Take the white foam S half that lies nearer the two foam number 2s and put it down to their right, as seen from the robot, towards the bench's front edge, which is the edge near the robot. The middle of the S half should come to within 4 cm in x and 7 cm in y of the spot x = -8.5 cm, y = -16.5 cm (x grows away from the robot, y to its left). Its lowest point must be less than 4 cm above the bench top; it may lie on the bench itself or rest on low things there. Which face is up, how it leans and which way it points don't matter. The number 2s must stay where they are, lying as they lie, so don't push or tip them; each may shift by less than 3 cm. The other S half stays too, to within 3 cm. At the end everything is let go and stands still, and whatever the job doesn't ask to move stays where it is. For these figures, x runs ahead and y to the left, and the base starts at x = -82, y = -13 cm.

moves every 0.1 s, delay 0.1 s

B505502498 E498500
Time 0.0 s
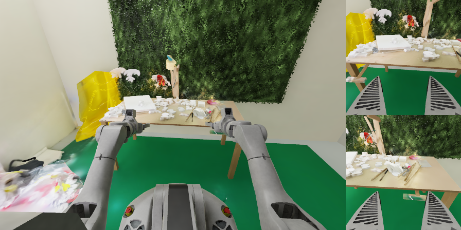C527 R566612439502544590600499498118e551590284 L445613441498542591600499502119e434590285 E500527

B509504493
B514506488
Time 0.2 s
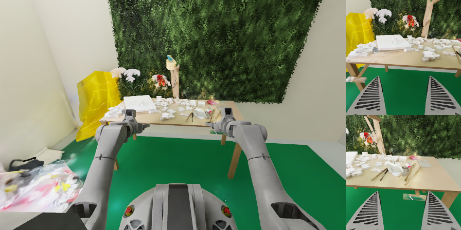C527 R566612439502544590600499498118e551590284 L445613441498542591600499502119e434590285 E500527

B518508487
B520509486
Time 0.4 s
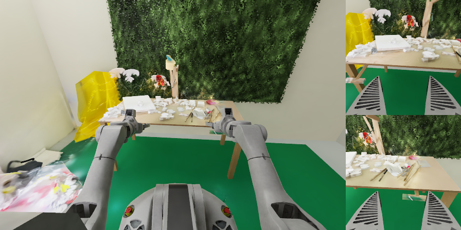C527 R566612439502544590600499498118e551590284 L445613441498542591600499502119e434590285 E500527

B520509485
B521509485
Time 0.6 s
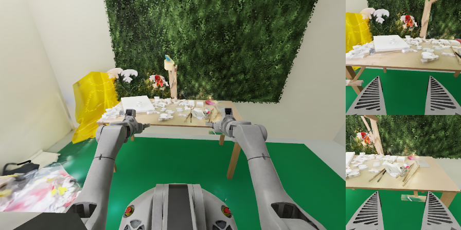C527 R566612439502544590600499498118e551590284 L445613441498542591600499502119e434590285 E500527

B520509485
B521509485
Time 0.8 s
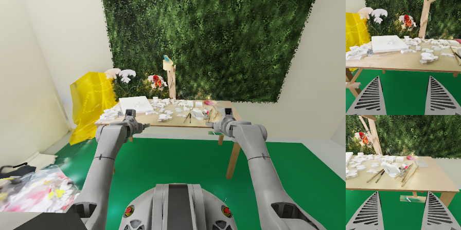C527 R566612439502544590600499498118e551590284 L445613441498542591600499502119e434590285 E500527

B521509486
B521510486
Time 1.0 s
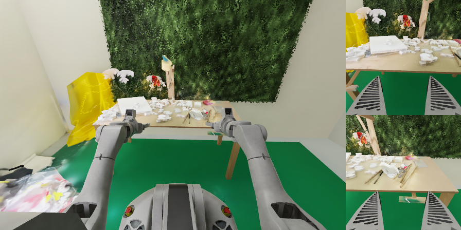C527 R566612439502544590600499498118e551590284 L445613441498542591600499502119e434590285 E500527

B521510485
B521510485
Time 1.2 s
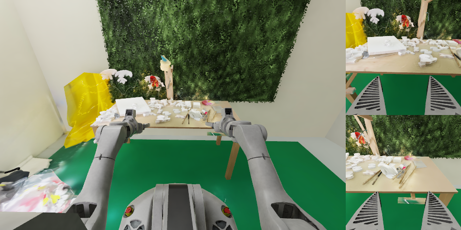C527 R566612439502544590600499498118e551590284 L445613441498542591600499502119e434590285 E500527

B521510485
B520509485
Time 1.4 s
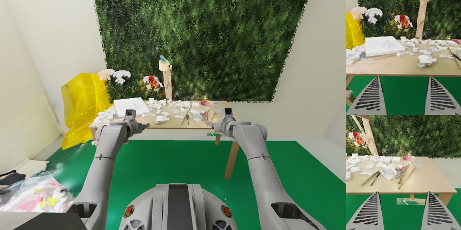C527 R566612439502544590600499498118e551590284 L445613441498542591600499502119e434590285 E500527

B520509486
B520509486
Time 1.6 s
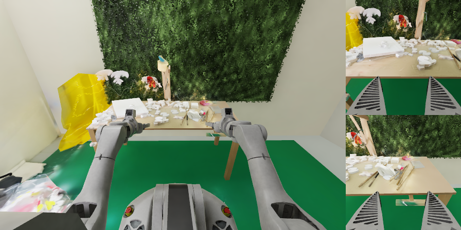C527 R566612439502544590600499498118e551590284 L445613441498542591600499502119e434590285 E500527

B520510486
B521510485
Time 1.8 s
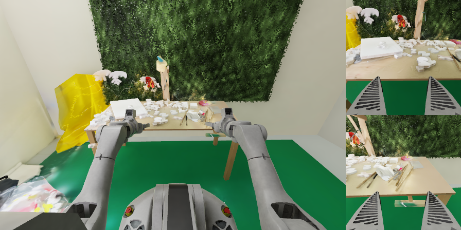C527 R566612439502544590600499498118e551590284 L445613441498542591600499502119e434590285 E500527

B521510485
B521510485
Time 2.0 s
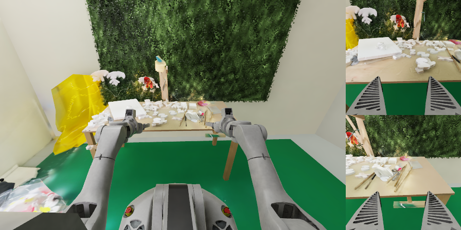C527 R566612439502544590600499498118e551590284 L445613441498542591600499502119e434590285 E500527

B521510485
B521510485
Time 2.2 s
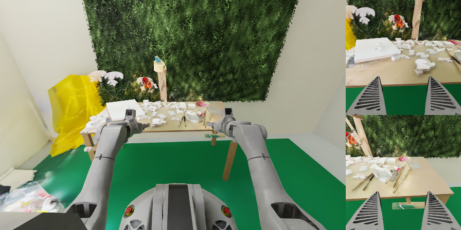C527 R566612439502544590600499498118e551590284 L445613441498542591600499502119e434590285 E500527

B521510485
B521510485
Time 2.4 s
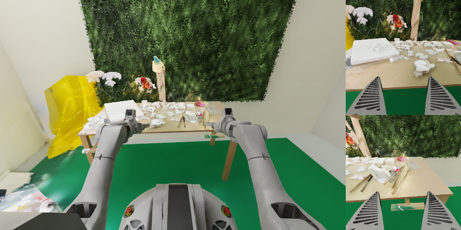C527 R566612439502544590600499498118e551590284 L445613441498542591600499502119e434590285 E500527

B520510486
B520509486
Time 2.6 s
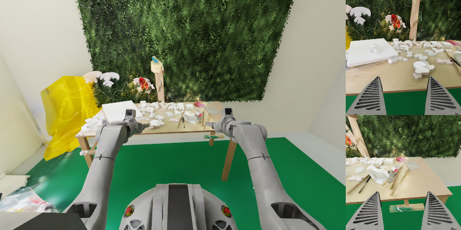C527 R566612439502544590600499498118e551590284 L445613441498542591600499502119e434590285 E500527

B520509486
B520509485
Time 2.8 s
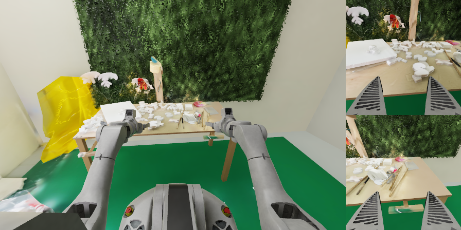C527 R566612439502544590600499498118e551590284 L445613441498542591600499502119e434590285 E500527

B520510485
B521510485
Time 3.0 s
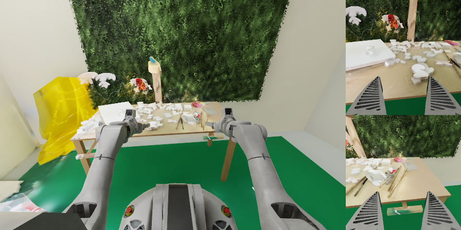C527 R566612439502544590600499498118e551590284 L445613441498542591600499502119e434590285 E500527

B521510485
B521510485
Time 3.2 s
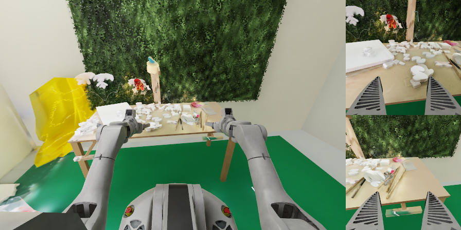C527 R566612439502544590600499498118e551590284 L445613441498542591600499502119e434590285 E500527

B521510485
B520510485
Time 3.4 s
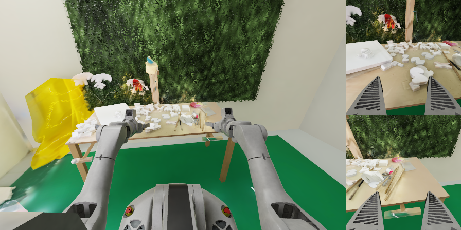C527 R566612439502544590600499498118e551590284 L445613441498542591600499502119e434590285 E500527

B520510486
B520510486
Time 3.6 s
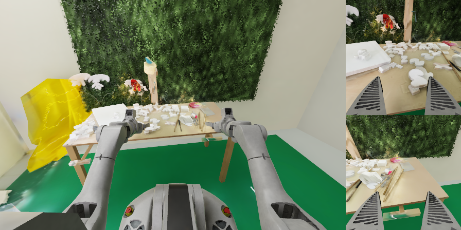C527 R566612439502544590600499498118e551590284 L445613441498542591600499502119e434590285 E500527

B520510486
B520510485
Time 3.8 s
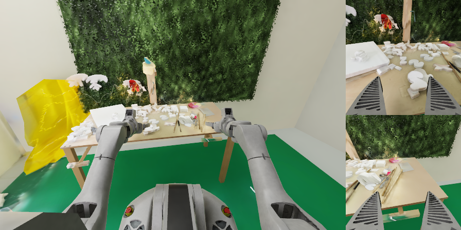C527 R566612439502544590600499498118e551590284 L445613441498542591600499502119e434590285 E500527

B520510485
B521510485
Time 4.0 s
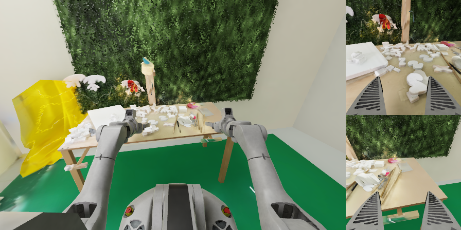C527 R566612439502544590600499498118e551590284 L445613441498542591600499502119e434590285 E500527

B521510485
B521510485
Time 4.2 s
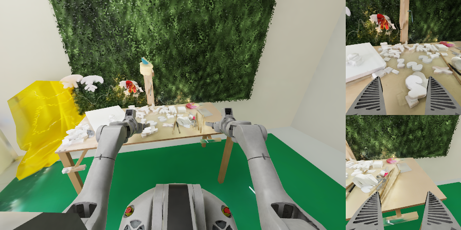C527 R566612439502544590600499498118e551590284 L445613441498542591600499502119e434590285 E500527

B520510485
B520510485
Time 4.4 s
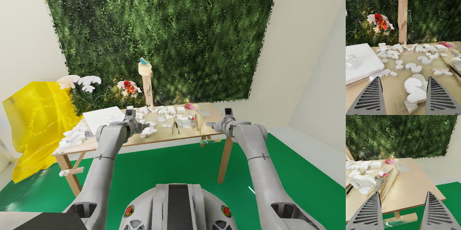C527 R566612439502544590600499498118e551590284 L445613441498542591600499502119e434590285 E500527

B520510486
B520510486
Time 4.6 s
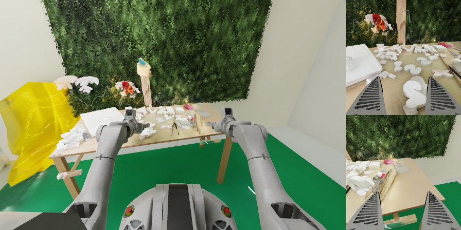C527 R566612439502544590600499498118e551590284 L445613441498542591600499502119e434590285 E500527

B520510486
B520510485
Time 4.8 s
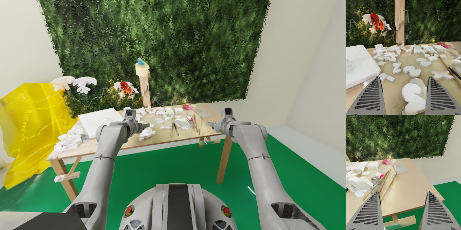C527 R566612439502544590600499498118e551590284 L445613441498542591600499502119e434590285 E500527

B520510485
B520510485
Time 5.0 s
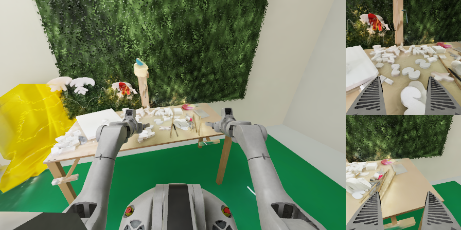C527 R566612439502544590600499498118e551590284 L445613441498542591600499502119e434590285 E500527

B520510485
B520510485
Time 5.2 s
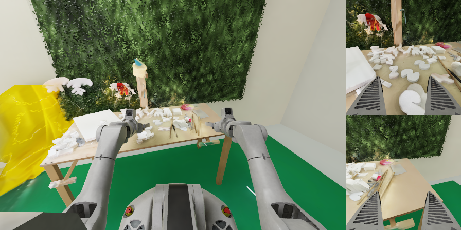C527 R566612439502544590600499498118e551590284 L445613441498542591600499502119e434590285 E500527

B520510485
B520510485
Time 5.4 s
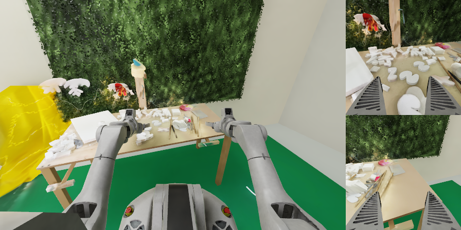C527 R566612439502544590600499498118e551590284 L445613441498542591600499502119e434590285 E500527

B520510486
B520510486
